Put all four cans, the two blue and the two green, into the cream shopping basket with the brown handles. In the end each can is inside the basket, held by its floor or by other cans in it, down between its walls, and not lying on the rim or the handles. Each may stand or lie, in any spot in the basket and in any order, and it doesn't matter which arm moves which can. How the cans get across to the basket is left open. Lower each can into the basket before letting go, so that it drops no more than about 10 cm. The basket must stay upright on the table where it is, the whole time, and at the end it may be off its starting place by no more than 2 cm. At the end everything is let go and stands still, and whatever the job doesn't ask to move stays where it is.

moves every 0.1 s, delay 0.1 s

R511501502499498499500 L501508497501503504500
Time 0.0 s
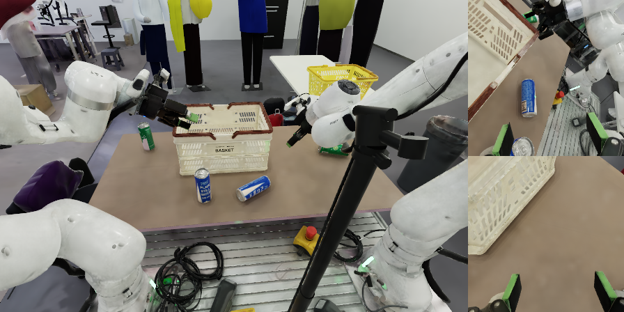C539 R562643450478587544569483570087e623531335 L468598407587548508543433439088e394543284

R522503504498496499500 L502515493503506509500
R540505507495492498500 L503523490504511516500
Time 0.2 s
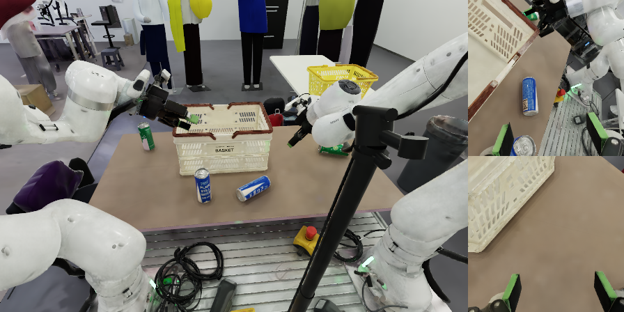C539 R567644451478588542567483572087e625531336 L468601405584553506544437436088e395543285

R549505507493488496500 L503525490506513521500
R559506510490483495500 L502525491507516524500
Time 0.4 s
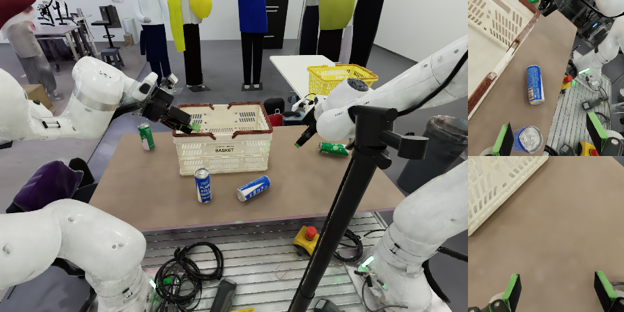C539 R577646452477591536560484578087e629531337 L469606403576565500546447429088e396542286

R561505512489480494500 L503524491507517525500
R562507512488479494500 L502524491507517526500
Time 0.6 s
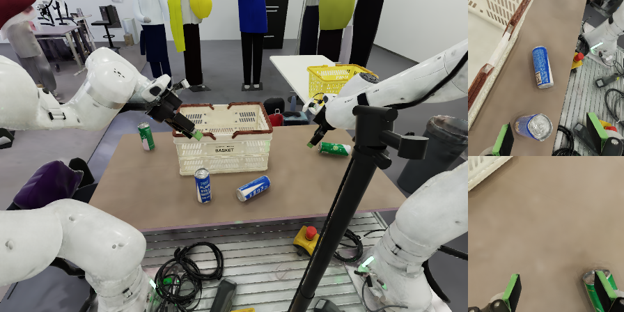C539 R590647454477594525548488587087e632531339 L469611401563578496545459420088e399540288

R562508513489480493500 L502523492507516526500
R558508512490483494500 L502523491507516526500
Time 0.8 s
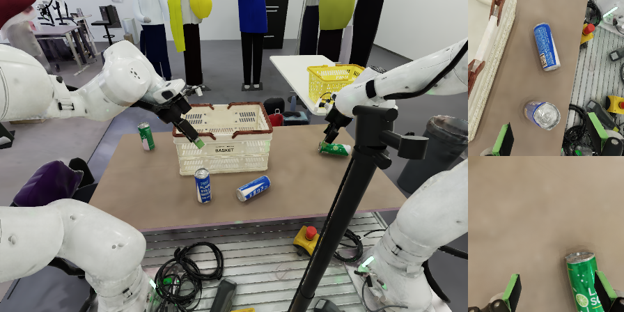C539 R603649456479597515534493594087e633532343 L470616399546588494541472413088e402539290

R554507512492485495500 L501524491507516526500
R541504509494490496500 L502525491507515524500
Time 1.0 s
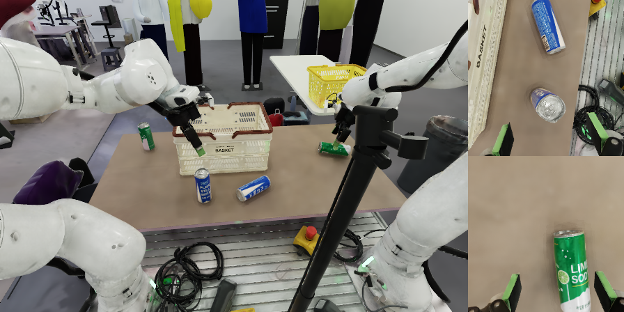C539 R615650458482598506523498597087e631532348 L470621396528596494534484407088e405538291

R530503507496495498500 L502524491507514522500
R512501503 L501522493506511517500
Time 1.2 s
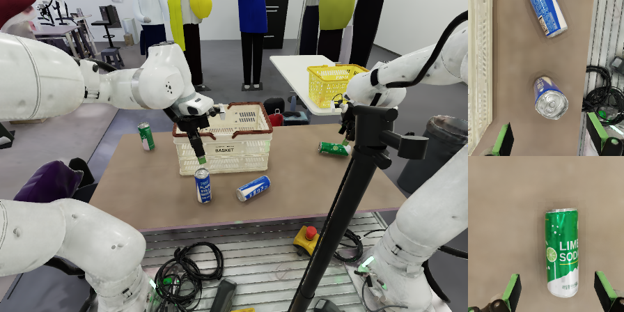C539 R621651460484599503519500598087e630532351 L470626394512599496525494403088e407537292

R504501501 L502520493504508513500
L501511497502504506500
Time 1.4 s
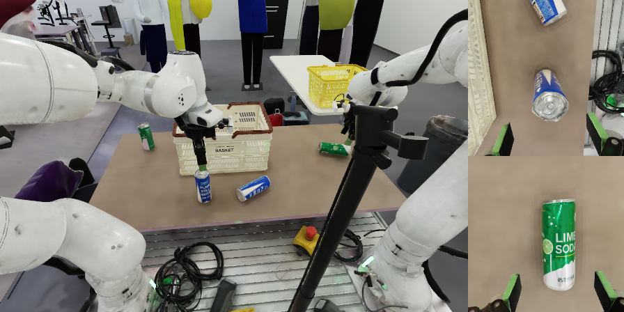C539 R623651460483599502518501598087e629532352 L470630393502600499519499402088e409536293

L501504500
L500499502
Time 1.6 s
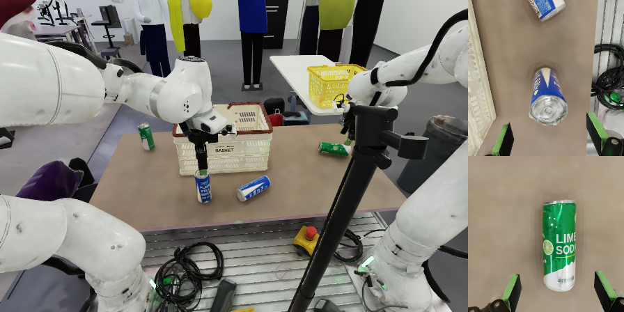C539 R622651460483599502518501598087e629532352 L471631393500600500519500402088e410536293

hold
hold
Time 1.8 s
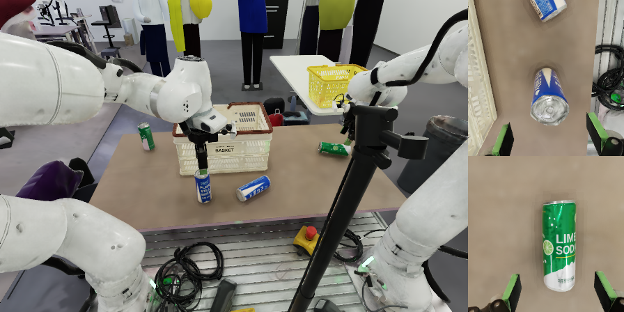C539 R622651460483599502518501598087e629532352 L471631393500600500519500402088e410536293

hold
L498513499
L497526499
L498537500
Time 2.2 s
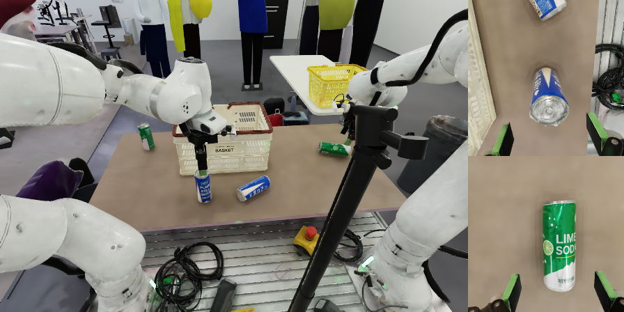C539 R622651460483599502518501598087e629532352 L470636392500600499519499402088e410536294

L499537501
L500527501
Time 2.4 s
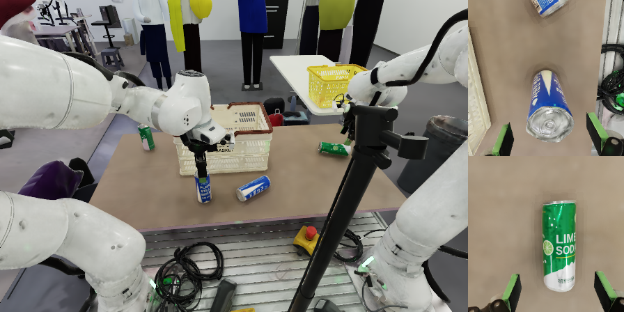C539 R622651460483599502518501598087e629532352 L469643392500600499519499402088e411535296

L501520500
L501509501500500500460
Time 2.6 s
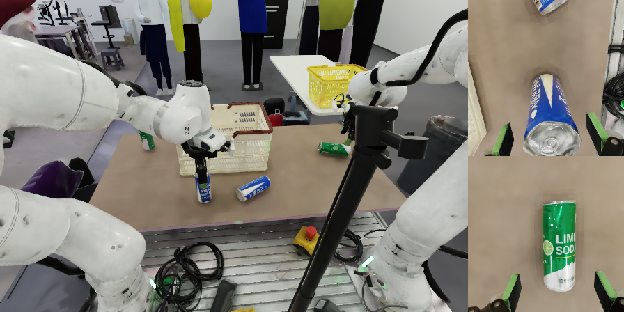C539 R622651460483599502518501598087e629532352 L469648392500600500518500402088e412535298

L501504500500500500460
L501500501500499500460
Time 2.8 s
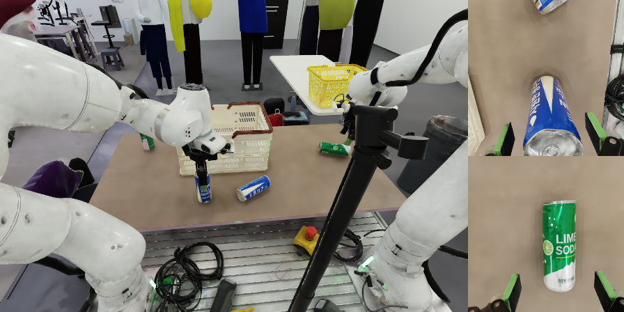C539 R622651460483599502518501598087e629532352 L469649392500600499518499402075e413534299

L501500500500499500460
L500500500500500500460
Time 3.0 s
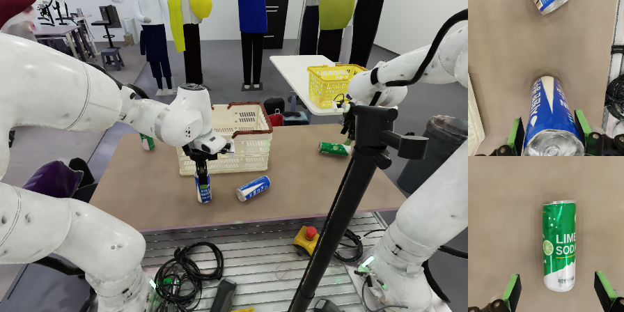C539 R622651460483599502518501598087e629532352 L470649393500600500519500402055e413534299

L500500500500500500460
L500486502500500500460
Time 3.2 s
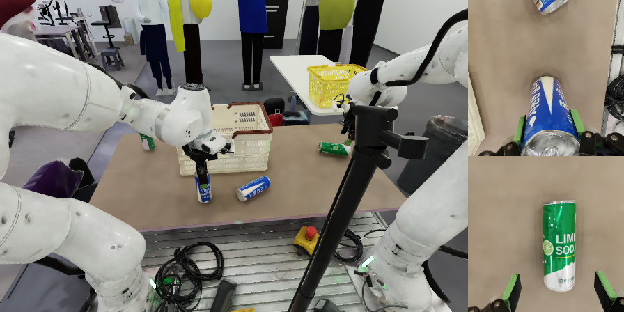C539 R622651460483599502518501598087e629532352 L470649393500600500519500402054e413534299

L499471504500500500460
L499450507500499500490
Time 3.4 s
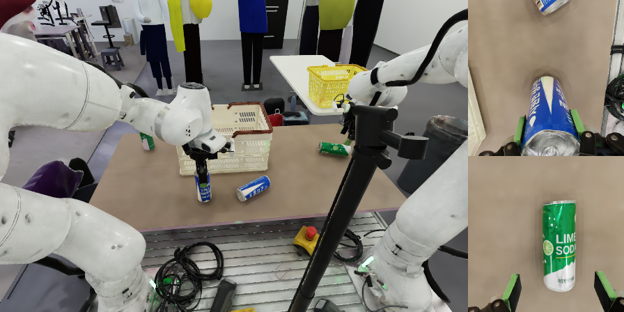C539 R622651460483599502518501598087e629532352 L470644394500600500519500402054e412535297

L497441508500498500490
L497437511500497500490
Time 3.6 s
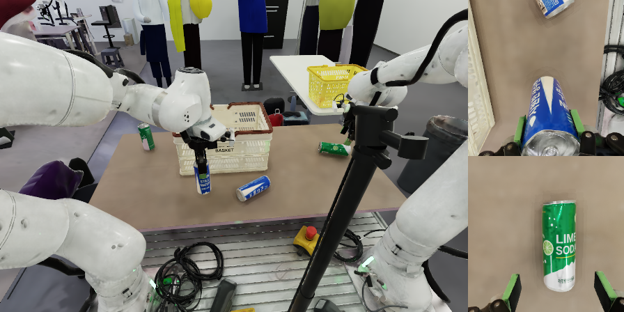C539 R622651460483599502518501598087e629532352 L469632395501600500520500402054e411536295

L497436512500497500490
L496436515499497501490
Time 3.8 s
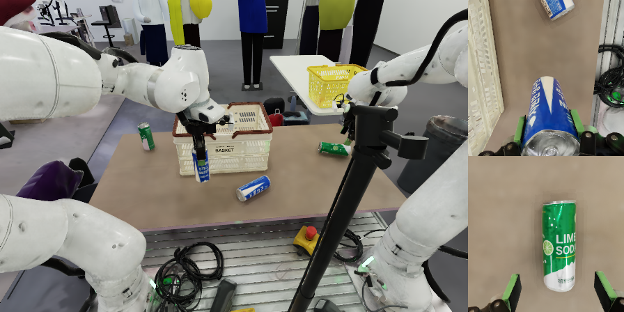C539 R622651460483599502518501598087e629532352 L469619398501600500522500403054e410536293

L496437517499496501490
L495440524499496501490
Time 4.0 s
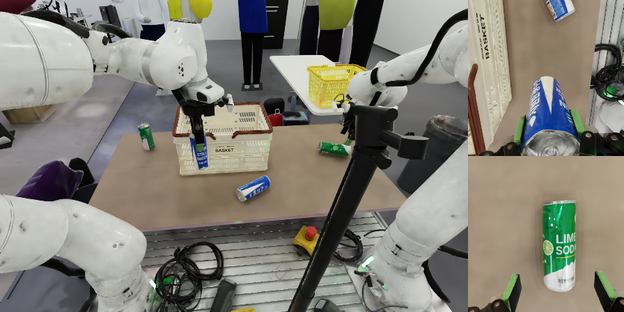C539 R622651460483599502518501598087e629532352 L468606401500600500525500403054e411535295

L495442529500496500490
L492455542500496500490
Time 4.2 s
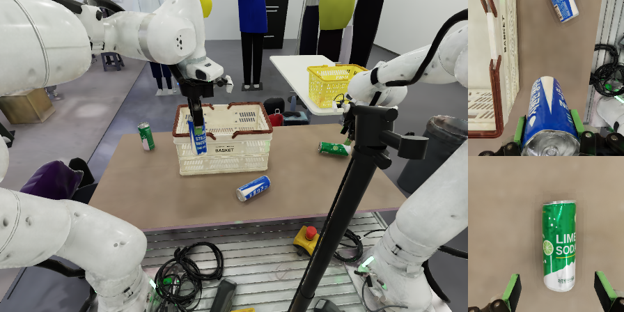C539 R622651460483599502518501598087e629532352 L467595407501600500528500404054e413534300

L491467552499496500490
L489489561499497501490
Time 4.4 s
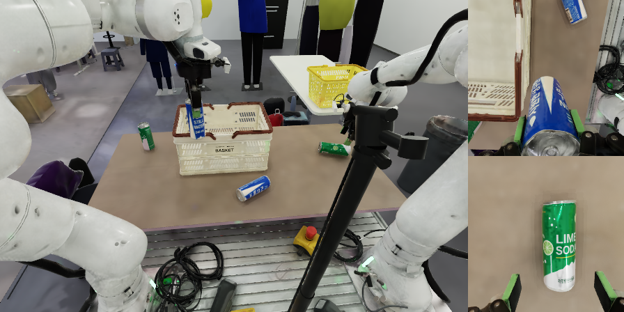C539 R622651460483599502518501598087e629532352 L465588417501600500531500405054e416533308

L489500563499497501490
L490510558
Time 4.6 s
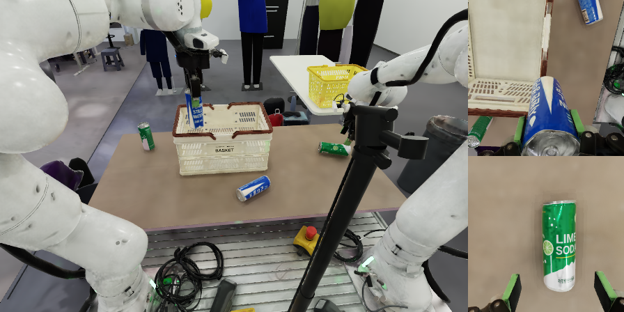C539 R622651460483599502518501598087e629532352 L463588430500600499533500406054e420532319

L491515555500498500490
L493515543
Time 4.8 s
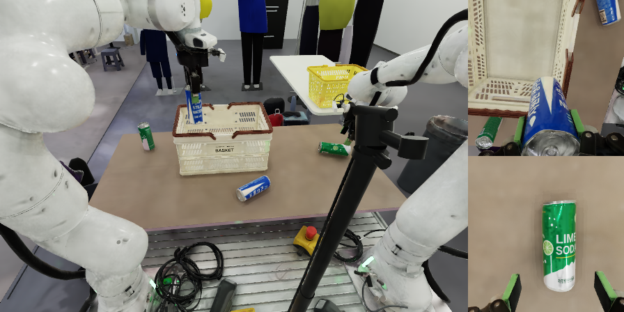C539 R622651460483599502518501598087e629532352 L461592441500600499534499406054e423533328

L494512533
L497503515
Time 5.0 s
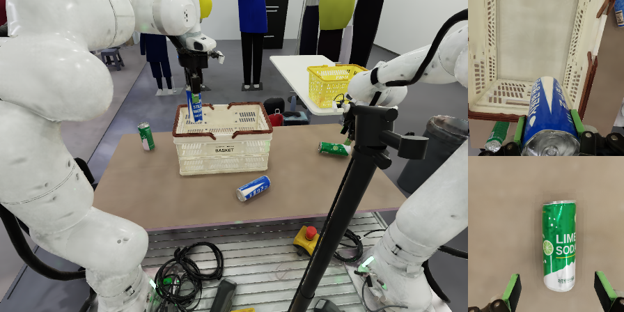C539 R622651460483599502518501598087e629532352 L460595448500600499535499406054e424534334

L499499505
L500496499
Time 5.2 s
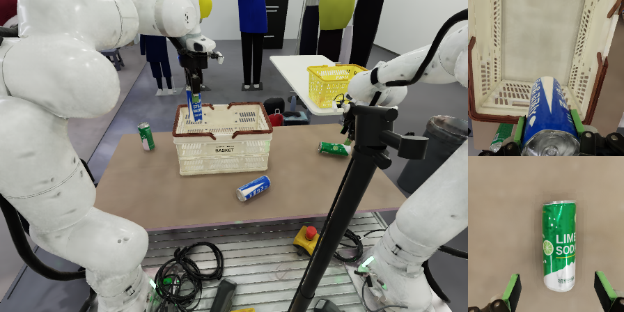C539 R622651460483599502518501598087e629532352 L460596450500600499535499406054e425534335

L500497499
hold
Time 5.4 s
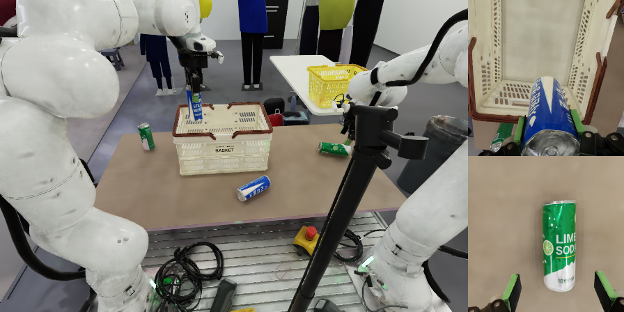C539 R622651460483599502518501598087e629532352 L460595449500600499535499406054e425534335

hold
hold
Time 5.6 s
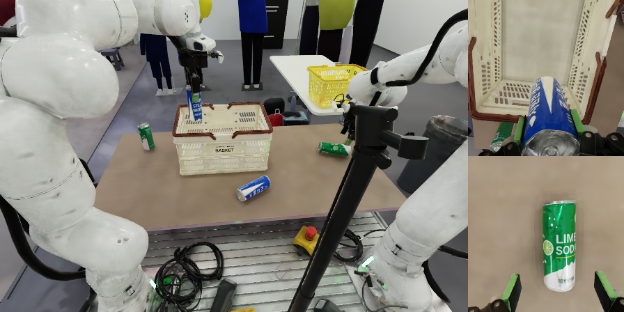C539 R622651460483599502518501598087e629532352 L460595449500600499535499406054e425534335

R496508502 L499511500
R492515505500502500500 L498521500
R488527508500503499500 L497539501
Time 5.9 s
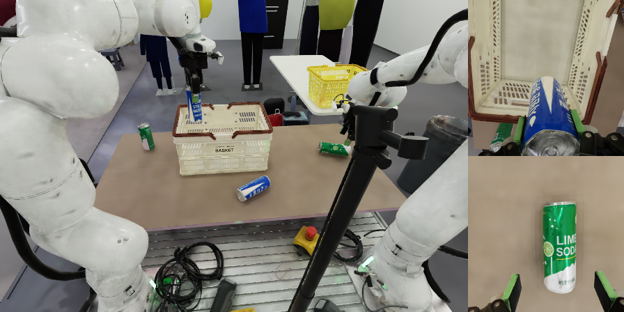C539 R621653460483598502519501598087e627533354 L459599449500600499535499406054e424534335

R487532509500503499500 L497548501
R489529506 L496558500
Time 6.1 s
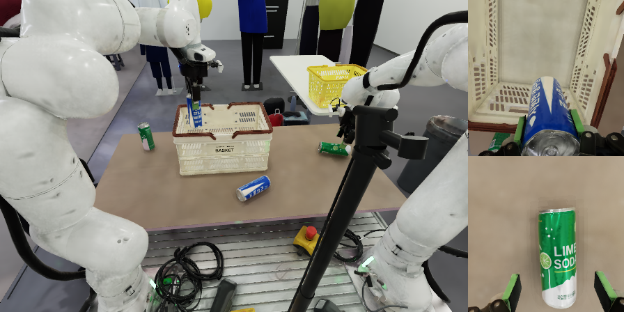C539 R618660462484599503522501598087e624534358 L459609450500600499535499406054e424534335

R493523504 L496562500
R495516502 L496561501
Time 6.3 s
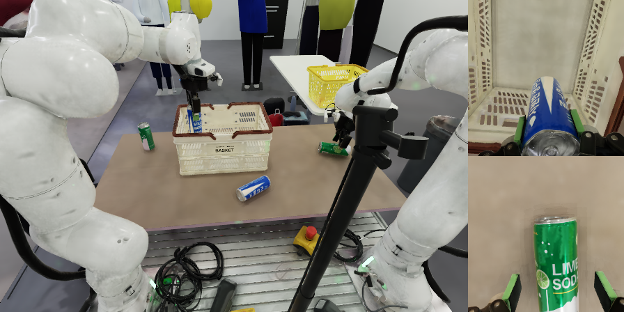C539 R617665463484599503522501598087e621535362 L458621449500600499535499406054e425534336

R496513502 L497558502
R498508502500500500460 L498545501
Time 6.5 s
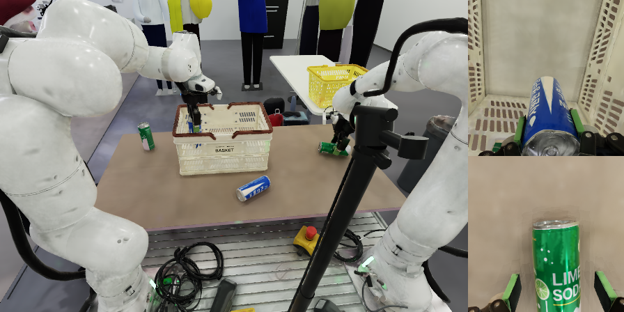C539 R616668463484599503522501598087e619535364 L457634450500600499535499406054e425535339

R499504502500500500460 L499536501
R500500501500500500460 L500523500
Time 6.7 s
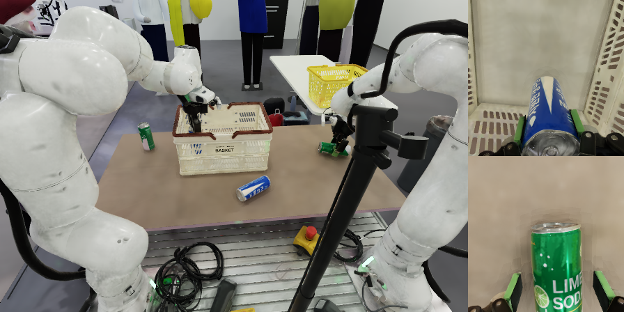C539 R615668463483599503522501598075e619536365 L457641450500600499535499406054e426536341

R500501501500500500460 L500517501
R500501501500500500460 L501508501501499500519
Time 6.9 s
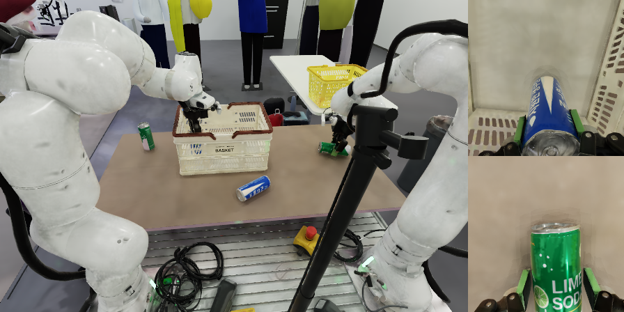C539 R615668463483599503522501598056e619536365 L457645450500600499535499406054e426536342

R500501501500500500460 L500503501501499499519
R493488500500500500460 L500500500500500500519
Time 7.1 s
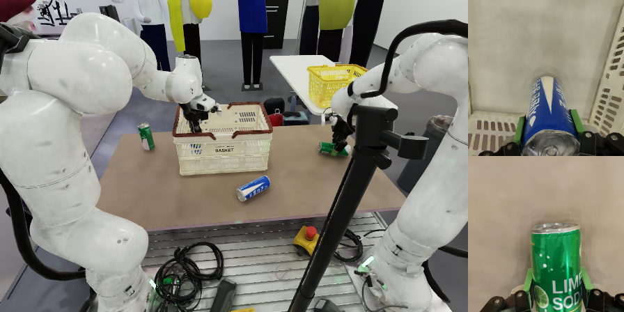C539 R615668463483599503522501598054e619536365 L457646450500600500536500407061e426536342

R485475499500499500460 L499501498500500500512
R470455496499497500460 L500488498
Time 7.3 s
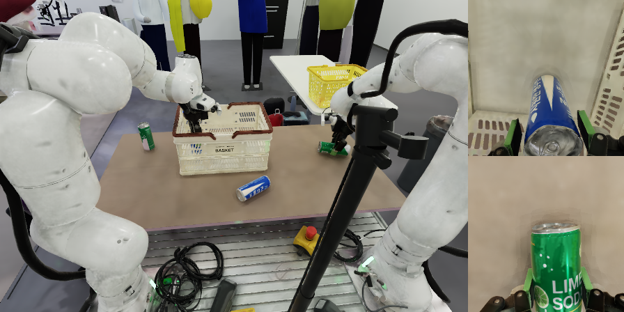C539 R613665463483599503521500598054e620535362 L457646450500600500535500406073e426536342

R463446494498496500490 L499475499
R458446494497494499490 L495455500500494499500
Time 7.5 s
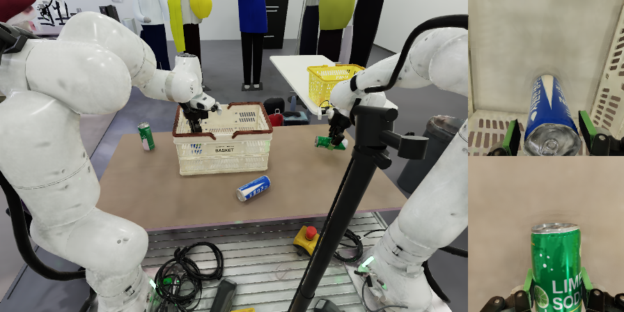C539 R605654462483598502518502598054e623533357 L457641450500600501536501407073e426535340

R455449495497493499490 L492448501500490498500
R452452494496493499490 L483446506501486497500
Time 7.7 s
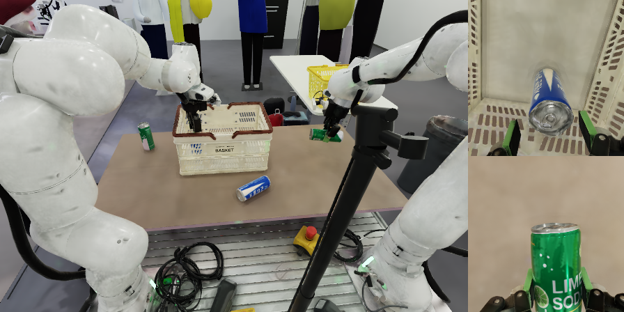C539 R595644461483599499512504599054e625532353 L455630451501600501543501410073e424534337

R451451494496492499490 L475448508502484497500
R450453494496491499490 L459465514503482497515
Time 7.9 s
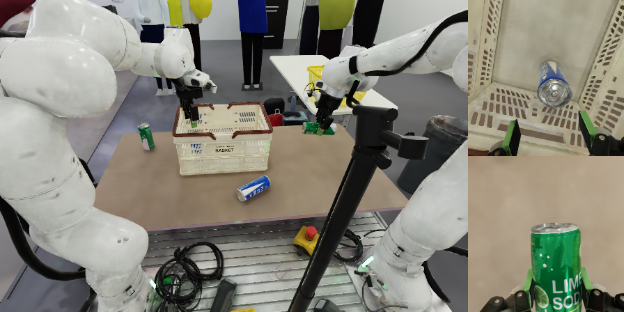C539 R584634460483598495506506600054e624532352 L450619453503600504553501415073e422534334

R448454494497491499490 L450479517502480497515
R446458494496491499490 L444501521502479497513
